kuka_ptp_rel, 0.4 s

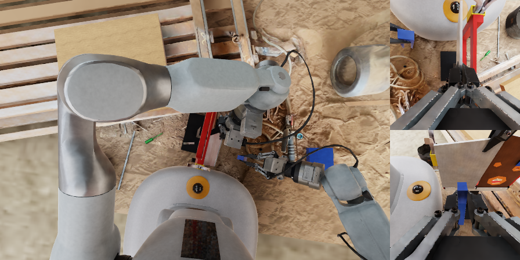R joints -98 21 43 126 31 -8 -54, 249 -127 436, 9 82 -57, 99 -11 0, 14. L joints 128 91 -88 -85 -39 -26 79, 305 -46 456, -37 20 -91, 12 98 16, 4. Camera 258 37 1233, 8 1 -100, 13 -99 0

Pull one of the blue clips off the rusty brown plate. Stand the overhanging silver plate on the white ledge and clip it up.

R: GRIP(0.0)
L: PTP_REL {A1 0.51, A2 -0.48, A3 0.76, A4 0.31, A5 0.71, A6 -0.57, A7 -0.20}
L: GRIP(0.0)
